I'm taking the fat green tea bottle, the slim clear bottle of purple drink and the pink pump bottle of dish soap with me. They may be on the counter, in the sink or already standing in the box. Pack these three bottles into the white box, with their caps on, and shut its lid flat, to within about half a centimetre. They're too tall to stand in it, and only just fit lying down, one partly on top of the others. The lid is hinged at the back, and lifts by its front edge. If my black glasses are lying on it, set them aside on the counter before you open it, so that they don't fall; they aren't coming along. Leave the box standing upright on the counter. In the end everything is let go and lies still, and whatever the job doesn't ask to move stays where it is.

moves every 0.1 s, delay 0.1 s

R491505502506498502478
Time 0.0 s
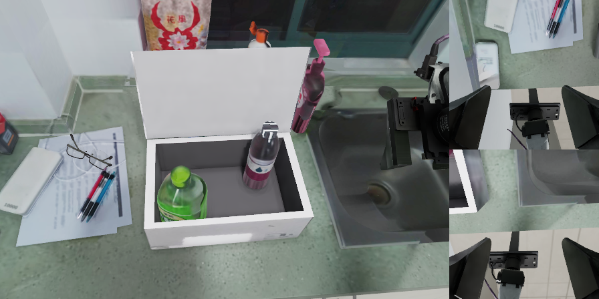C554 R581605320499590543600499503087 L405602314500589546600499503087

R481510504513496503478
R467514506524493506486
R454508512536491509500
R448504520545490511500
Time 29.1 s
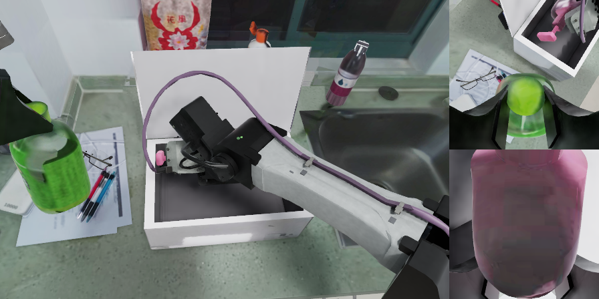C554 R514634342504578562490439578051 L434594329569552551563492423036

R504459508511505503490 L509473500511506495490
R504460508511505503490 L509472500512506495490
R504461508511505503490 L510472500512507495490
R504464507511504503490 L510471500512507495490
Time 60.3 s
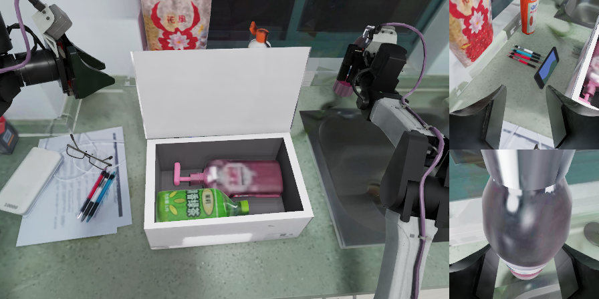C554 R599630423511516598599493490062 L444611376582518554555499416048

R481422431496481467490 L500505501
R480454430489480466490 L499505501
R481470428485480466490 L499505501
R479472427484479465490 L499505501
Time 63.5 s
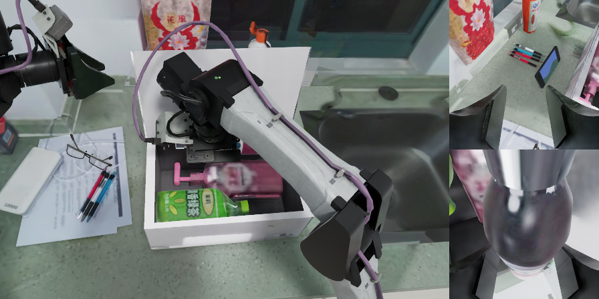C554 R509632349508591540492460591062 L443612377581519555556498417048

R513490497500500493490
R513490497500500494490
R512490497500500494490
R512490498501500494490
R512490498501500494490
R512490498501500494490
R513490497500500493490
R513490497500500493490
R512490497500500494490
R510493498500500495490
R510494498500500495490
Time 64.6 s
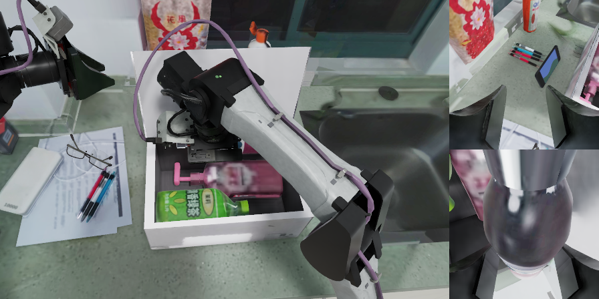C554 R510631349509591541492460591062 L443613377581519555556498417048

R510494498500500495490
R510494498500500495490
R510494498500500495490
R510494498500500495490
R508494498500500495490
R506494499500499497490
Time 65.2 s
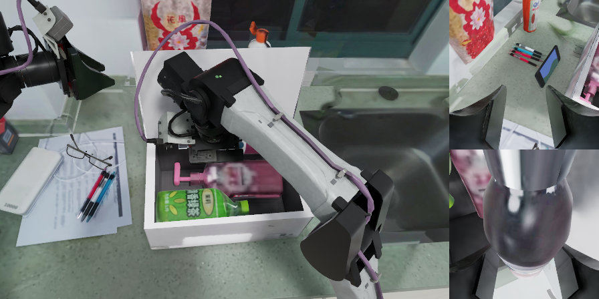C554 R511630348511591540491461591062 L443613377581519555556498417048

R503496500
R502499500
R502499499
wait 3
R502499500
hold
R502512500497499498490
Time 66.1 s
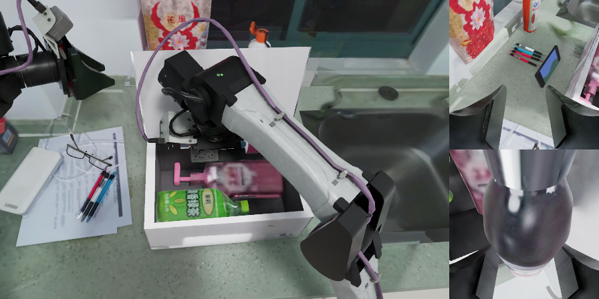C554 R512630348512591540491460591062 L443613377581519555556498417048

R501525500495499498490
R501540500493499498490
R499550501492499499490
R495549506494499502490
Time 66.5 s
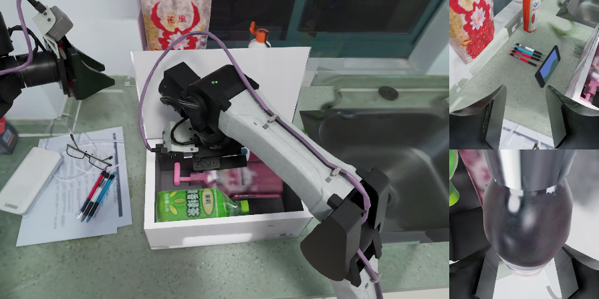C554 R513637346517592535488467594062 L443613377581519555556498417048

R493547510496499504490
R492547512498499505490
R493550511498499504490
R492549511498499504490
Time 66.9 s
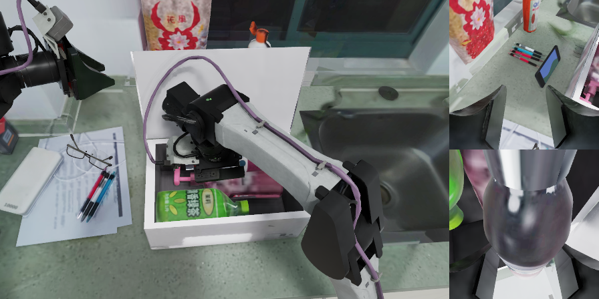C554 R514649347518593532488470595062 L443613377581519555556498417048

R492545511498499505490
R493532509499500505490
R495521507499500504490
R496510504498500504490
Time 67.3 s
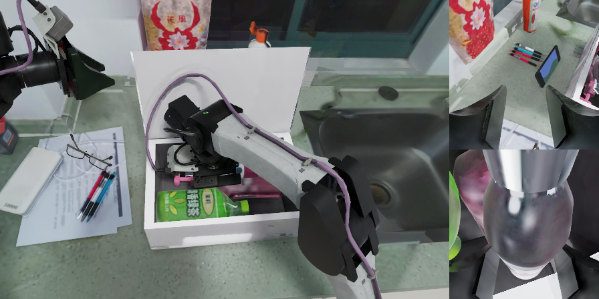C554 R513657349517593532488470595062 L443613377581519555556498417048

R497504502497499503490
R498504501497499502490
R497504502498499503490
R497504502498500503490
R498504502498500503490
R498504502498500502490
R497504502498500502490
R497504502498500503490
R498505501497500502490
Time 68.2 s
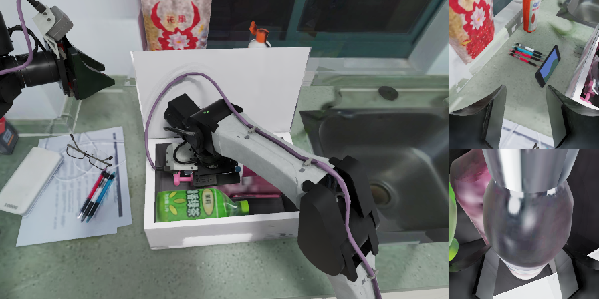C554 R512657350516593533489468594062 L443613377581519555556498417048

R498505501497500502490
R498505501497500502490
R499505500497500502490
R499505500497500502490
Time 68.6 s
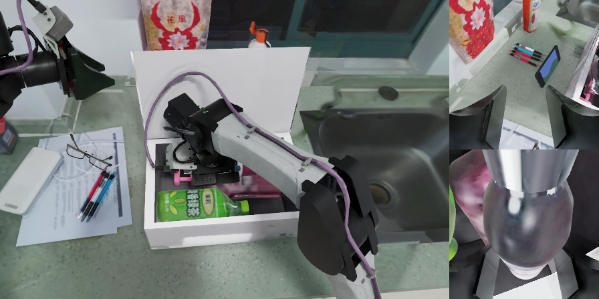C554 R512657350515593533489468594062 L443613377581519555556498417048

R499505500497500502490
R499505500497500502514
R499505500497500502513
R499505500497500502512
R500507499497500502500
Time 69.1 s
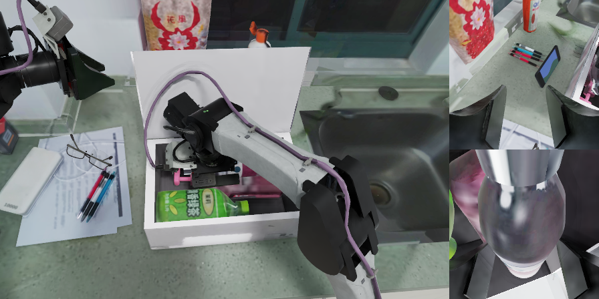C554 R512656350515593534489467594074 L443613377581519555556498417048

R500508498496499501500
R500508497497499501500
R499507497497499500500
R500507497
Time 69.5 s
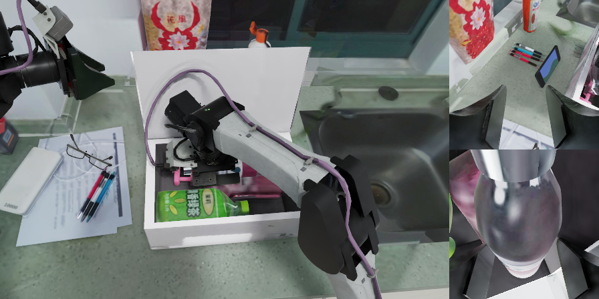C554 R512656351514593533489468594074 L443613377581519555556498417048

R499494496
R498480494
R498464492
R499457489497500500500
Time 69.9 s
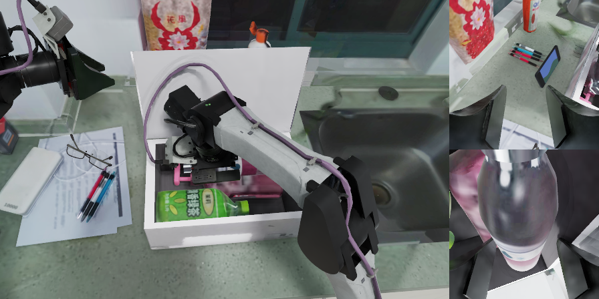C554 R511649351513593534490467594074 L443613377581519555556498417048

R511456485498505503500
R525461479497511505500
R543472473498520511500
R556468473503528519500
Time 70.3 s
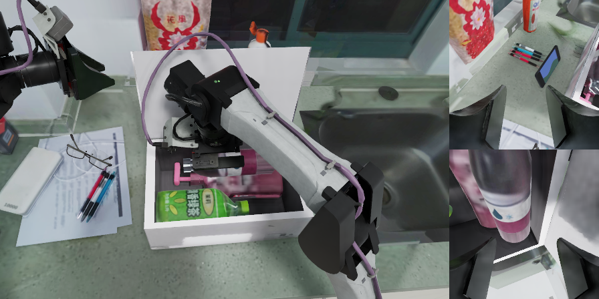C554 R515638349512593534496466594074 L443613377581519555556498417048

R560467475508532525500
R550469484513534530500
R540476489515534532500
R536483491514533531500
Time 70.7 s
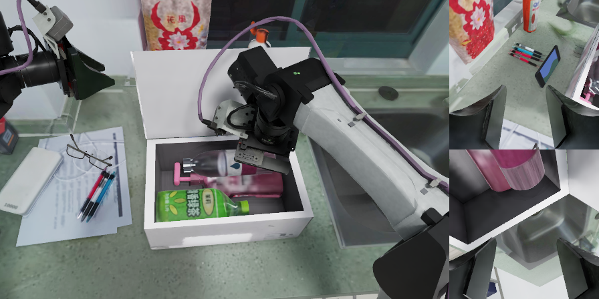C554 R537628341508593537529462588074 L443613377581519555556498417048

R535485492513533531500
R535482493514533532500
R536481493515532532500
R536480492515532531500
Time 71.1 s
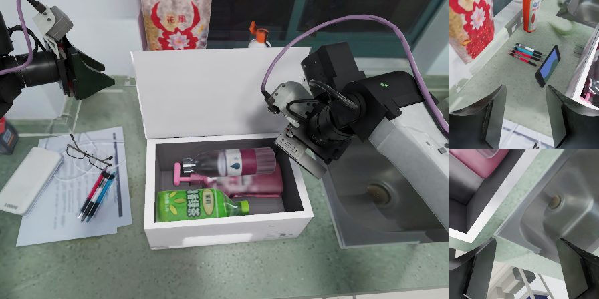C554 R557622335502588547570465562074 L443613377581519555556498417048

R536479493516531531500
R536479494516530531500
R537480494515529530500
R536479495515527529500
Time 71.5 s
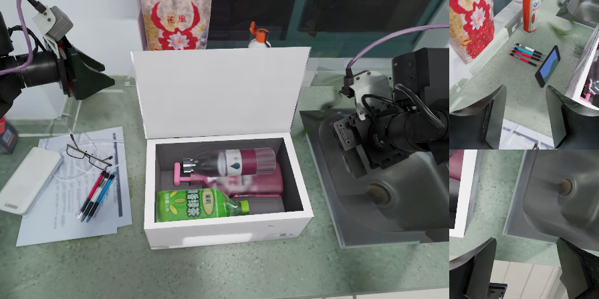C554 R575616330501581558594479527074 L443613377581519555556498417048

R526482498514521525500
R517486501513515521500
R501491505510507516500
R493494507509502511500
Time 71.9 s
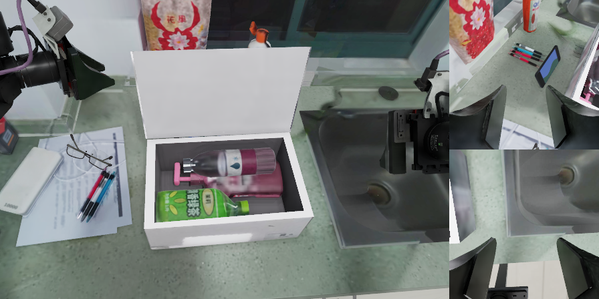C554 R587612327503577564600494503074 L443613377581519555556498417048

R488495508508499508500
R490495508507498506500
R491495508507499505500
R492495508507499504500
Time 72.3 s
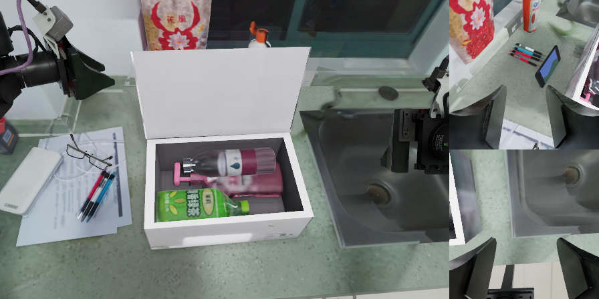C554 R586612327500576565600497503074 L443613377581519555556498417048

R492495507507499504500
R493495507507499504500
R493495507507499504500
R492494507507499504500
R492495507507499504500
R493495507507499504500
R493495507507499504500
R493495507507499504500
R492495507507499504500
R493495507507499504500 L500500500500500500460
R494494507506499503500 L500500499500500500460
R495494507506499503500 L500500500500500500469
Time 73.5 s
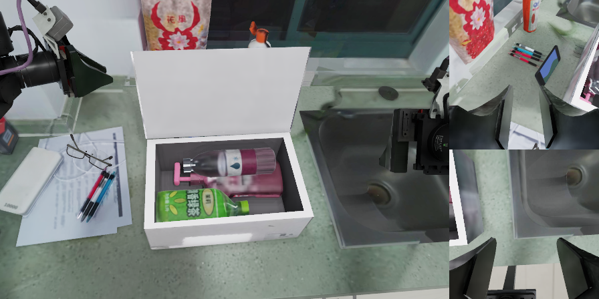C554 R585612327499576565600499503074 L443613377581519555556498417020

R495495507506499502500 L500500499500500500492
R495495507506499502500
R496495506506499502500
R495495506505499502500
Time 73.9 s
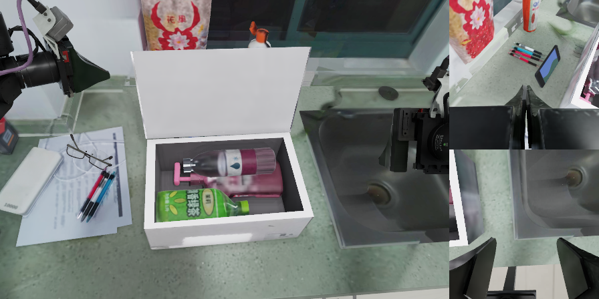C554 R585612327499575566600499503074 L443613377581519555556498417000

R495495506505499502500 L514500505500502500500
R495496506505499502500 L528500510500503500500
R496495506505499502500 L544501517500504500500
R496495506505499502500 L556499522501505500500
R495495506505499502500 L555492506500502502500
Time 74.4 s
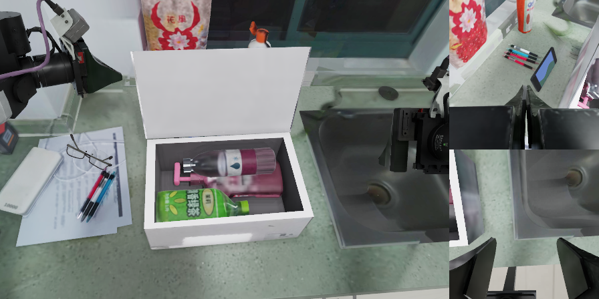C554 R585612327499575566600499503074 L452615379583520551553497415000

R496495506505499502500 L548485490500498503500
R496495506505499502500 L533479467498494505500
R496495506505499502500 L522473448497491507500
R496495506505499502500 L516469433494492512500
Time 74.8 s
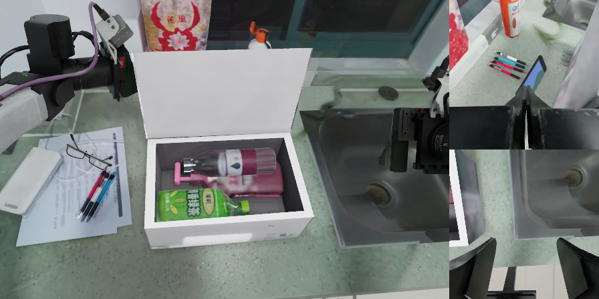C554 R585612327499575566600499503074 L466617375582525551553496415000

R496495506505499502500 L522470425491494516500
R496496505505500502500 L528484421488498519500
R497497503503500501500 L529504416485501521500
R498498502 L527526416482502522500
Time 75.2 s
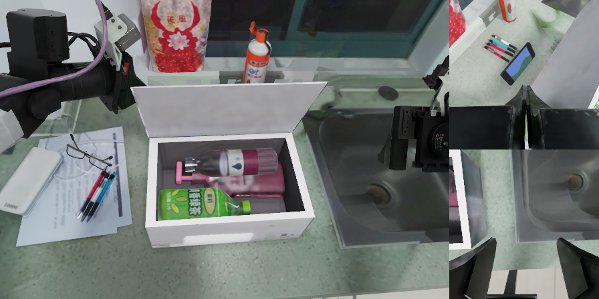C554 R584611328498573568600500504074 L471607356573539556561499421000

R498499502 L511539422480499523500
R498500502 L500550432481495524500
R499500502 L496553439483493523500
R499500501 L494552448486491519500
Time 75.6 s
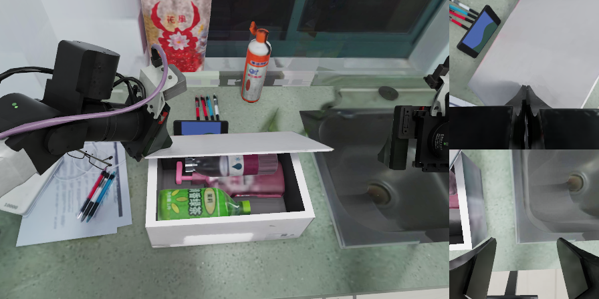C554 R584611328498573569600500503074 L480618333565562544558498418000

L493549456489490516500
L491541469492490511500
L492535478496491508500
L494526488499493504500
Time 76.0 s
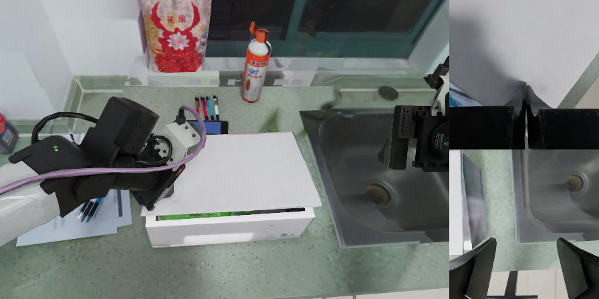C554 R584611328498572569600500503074 L480639318549579536563496422000

L498519494503495501500
L501513500505496498500
L501516500504497499500
L500524498
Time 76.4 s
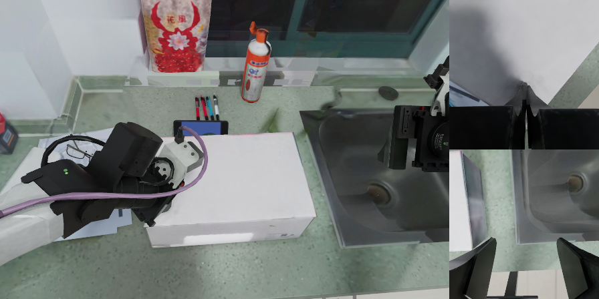C554 R584611329498572569600500503074 L480644316549578540565498424000

L498531495498499502500
L495532491496499504500
L492532488493499507500
L490532485491499508500
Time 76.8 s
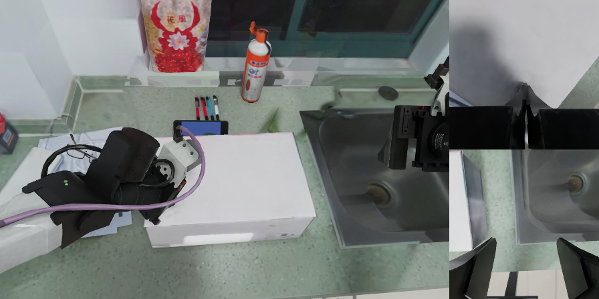C554 R584611329498572569600500503074 L482643320554570547566500424000

L489532484490499509500
L488522483490499509500
L488512483490499510500
L488500483490499510500
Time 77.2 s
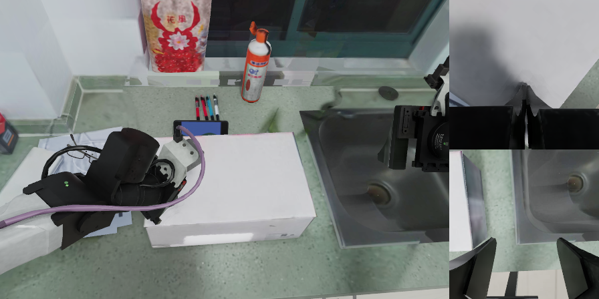C554 R584611329498572569600500503074 L482643320554570547566500425000

L489487484490499509500
L491488487492499507500
L494490492495499505500
L495497493496500504500
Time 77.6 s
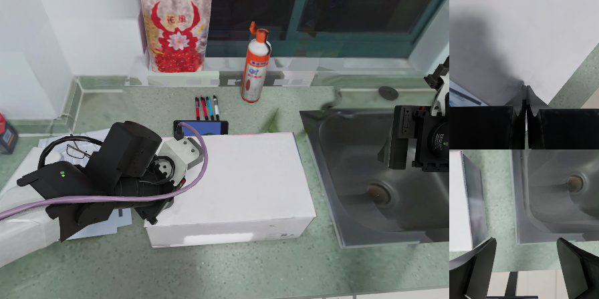C554 R584611329498572569600500503074 L481641317550576542566499425000

L496498494497500503500
L498496497
L499495498
L499495498
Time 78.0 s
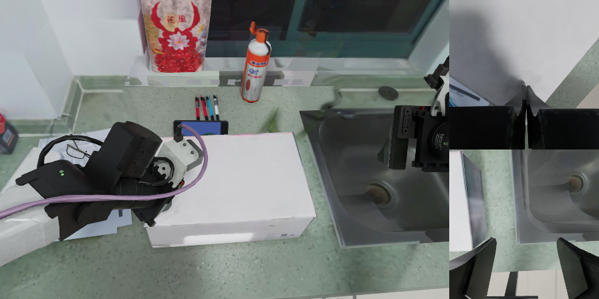C554 R584611329498572569600500503074 L480642316548578541566498425000

L499495498
L499495498
L499495498
L499495498
L500495499
L500496500
hold
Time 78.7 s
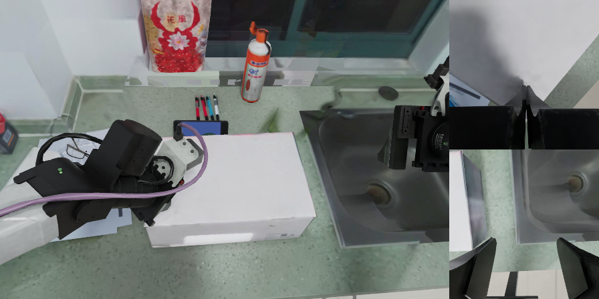C554 R584611329498572569600500503074 L479640316548578540566498425000

hold
hold
hold
L493486498500499501540
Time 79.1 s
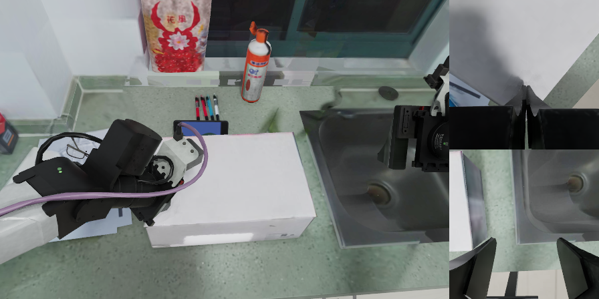C554 R584611329498572569600500503074 L479641315548578540566498425000

L486474495500499500540
L469458495501495500538
L452448494502492499512
L433449500503484498507
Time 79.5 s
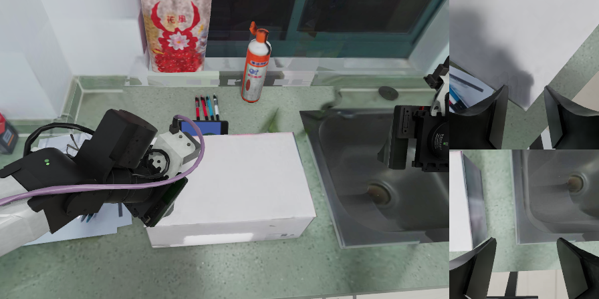C554 R584611329498572569600500503074 L474631315546579542569498428050

L423457503504478499500
L420470504502475499500
L421476505501474499500
L424475507502474499500
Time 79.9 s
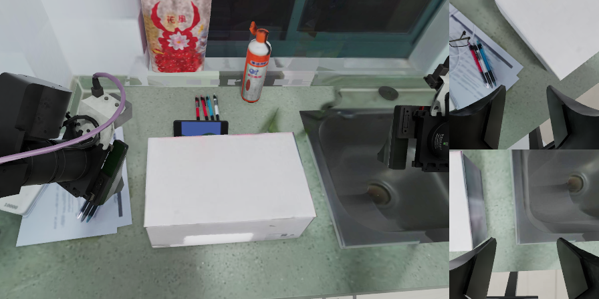C554 R584611329498572569600500503074 L452620319536576555584499446050

L427473507503475498500
L442476505504480498500
L455480502503484498500
L477488498502492498500
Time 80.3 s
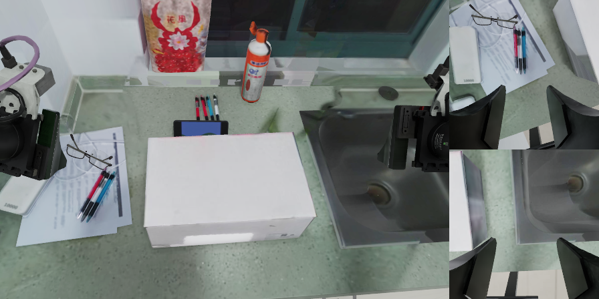C554 R584611329498572569600500503074 L427612324517574565597500474050

L490492497502497499500
L498496497
L499497497
L499496497
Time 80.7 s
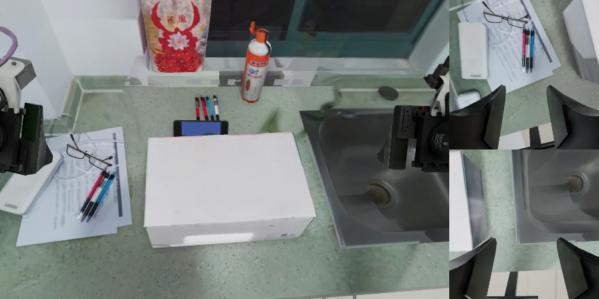C554 R584611329498572569600500503074 L425611324516574566597500477050

L499496497
L499496497
L499496498
L499496498
L499496498
L499496498
L499496498
L499496498
L499496498
L500497498
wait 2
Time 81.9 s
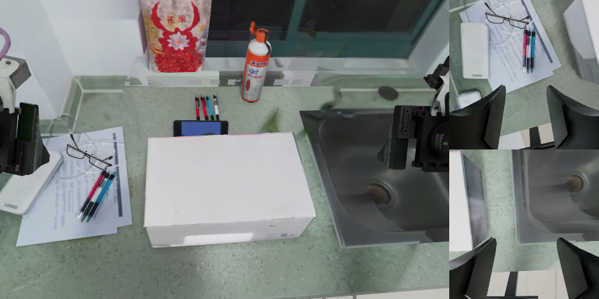C554 R584611329498572569600500503074 L424610324515573567597500478050

hold
hold
hold
hold
hold
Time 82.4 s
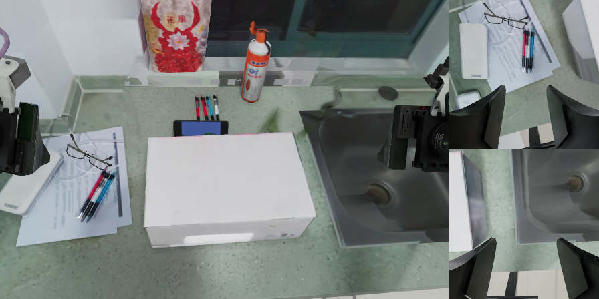C554 R584611329498572569600500503074 L425610324516573567597499477050

hold
hold
hold
hold
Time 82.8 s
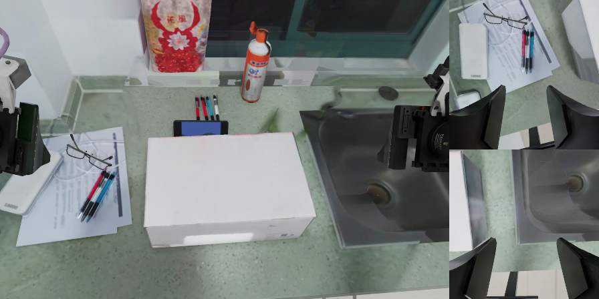C554 R584611329498572569600500503074 L425610324516573567597499477050

done
